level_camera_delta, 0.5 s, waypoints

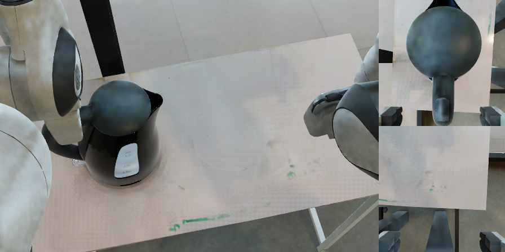R 268 688 341, 1 100 0, 97 -1 25, 78. L -204 729 406, -1 100 1, 25 1 -97, 77. Camera 987, 0 90 44, 100 0 0

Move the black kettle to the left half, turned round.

L500465499499500499500
